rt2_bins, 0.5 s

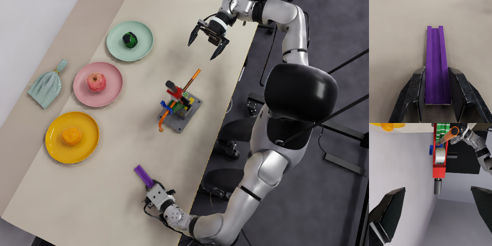R 297 -154 215, 19 96 -22, -98 19 -2, 80. L 288 282 8, 79 -37 -49, -43 -90 0, 25. Camera 153 304 972, 12 -27 -96, -91 -40 0

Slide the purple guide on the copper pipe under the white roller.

0 128 128 128 128 128 128 1 126 127 156 128 129 127 255
